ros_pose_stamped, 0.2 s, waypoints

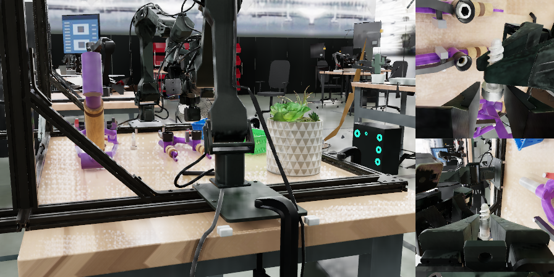R 41 54 175, -8 97 -23, 0 -23 -97, 12. L 18 57 181, -14 -61 -78, 9 -79 60, 20. Camera -283 -1223 269, 30 94 -17, 95 -30 0
right_pose: {position: {x: 0.0413, y: 0.0542, z: 0.1747}, orientation: {x: -0.785, y: -0.023, z: 0.032, w: 0.619}}
right_gripper: {position: 0.0116}
left_pose: {position: {x: 0.0176, y: 0.0568, z: 0.1806}, orientation: {x: 0.943, y: 0.018, z: -0.081, w: 0.321}}
left_gripper: {position: 0.0202}

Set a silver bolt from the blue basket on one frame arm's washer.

right_pose: {position: {x: 0.0421, y: 0.0541, z: 0.1756}, orientation: {x: -0.784, y: -0.022, z: 0.031, w: 0.619}}
right_gripper: {position: 0.0000}
left_pose: {position: {x: 0.0175, y: 0.0570, z: 0.1796}, orientation: {x: 0.943, y: 0.018, z: -0.082, w: 0.321}}
left_gripper: {position: 0.0316}
